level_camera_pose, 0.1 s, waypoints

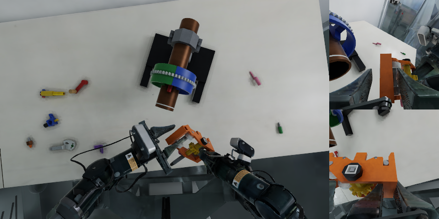R 123 540 -133, -46 85 25, 71 53 -46, 18. L 26 497 -64, 85 34 41, 52 -35 -78, 45. Camera 696, -1 100 2, 100 1 0
R531635217454585525571553454018 L506624234585534541552465422045

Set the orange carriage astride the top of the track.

R531635217453585525572553455000 L507624234585533542552465422000
